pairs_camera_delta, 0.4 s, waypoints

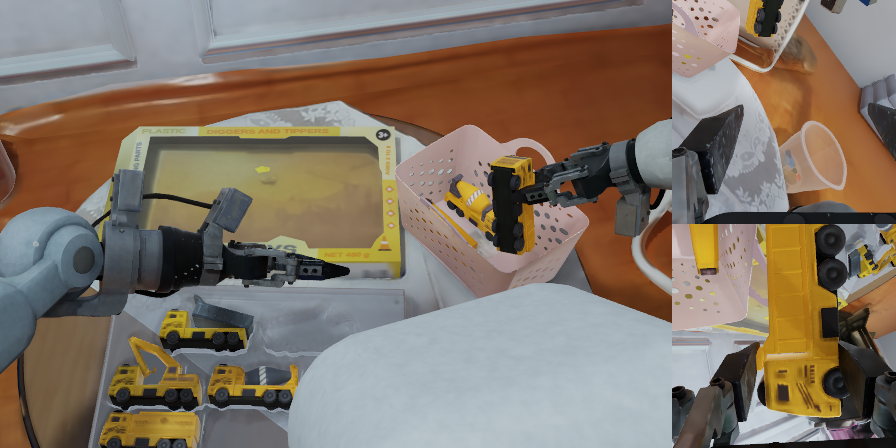R 229 -44 992, -72 16 67, -55 46 -70, 50. L -6 48 885, 94 6 34, 34 6 -94, 78. Camera 1043, 0 -62 -79

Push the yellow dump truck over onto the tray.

R: position x=-21 y=+39 z=-107 rotation rx=+1.0 ry=-20.4 rz=+10.8 grip=-41 | L: position x=+80 y=-17 z=-16 rotation rx=+12.3 ry=+23.5 rz=-2.8 grip=-1
